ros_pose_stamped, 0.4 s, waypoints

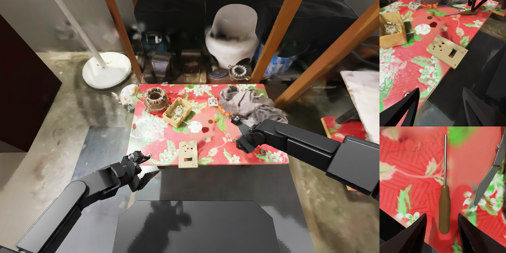R 512 -195 41, 17 17 -97, 68 -73 0, 43. L 399 159 102, 49 -65 -58, -80 -60 -1, 59. Base. Camera 219 25 689, 50 0 -87, 0 -100 0
right_pose: {position: {x: 0.5119, y: -0.1949, z: 0.0407}, orientation: {x: -0.923, y: -0.365, z: -0.112, w: 0.046}}
right_gripper: {position: 0.0425}
left_pose: {position: {x: 0.3987, y: 0.1593, z: 0.1018}, orientation: {x: 0.795, y: -0.399, z: 0.410, w: 0.202}}
left_gripper: {position: 0.0590}
base: {forward: 0.0000, left: 0.0000, turn_left: 0.000}

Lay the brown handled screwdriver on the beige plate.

right_pose: {position: {x: 0.5188, y: -0.1964, z: 0.0215}, orientation: {x: -0.924, y: -0.360, z: -0.116, w: 0.047}}
right_gripper: {position: 0.0427}
left_pose: {position: {x: 0.3988, y: 0.1593, z: 0.1017}, orientation: {x: 0.795, y: -0.400, z: 0.409, w: 0.202}}
left_gripper: {position: 0.0603}
